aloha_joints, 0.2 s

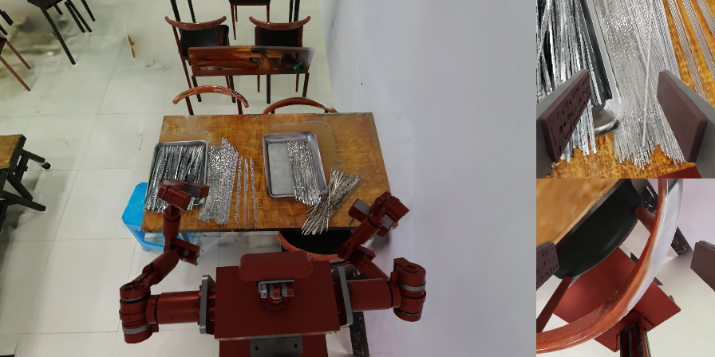R joints 135 -100 -60 -112 -48 141 -14, 308 -407 67, -3 0 -100, -68 -73 2, 94. L joints -125 -97 113 -120 -4 121 -11, 512 287 178, 53 -17 -83, -29 -96 1, 46. Camera -113 23 1287, 50 -3 -87, -6 -100 0
[-2.181, -1.697, 1.965, -2.096, -0.072, 2.118, -0.198, 0.49, 2.356, -1.744, -1.042, -1.957, -0.841, 2.468, -0.240, 1.00]

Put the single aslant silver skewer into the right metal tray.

[-2.094, -1.697, 1.995, -2.025, -0.036, 1.938, -0.179, 0.48, 2.356, -1.744, -1.042, -1.957, -0.841, 2.468, -0.240, 0.99]
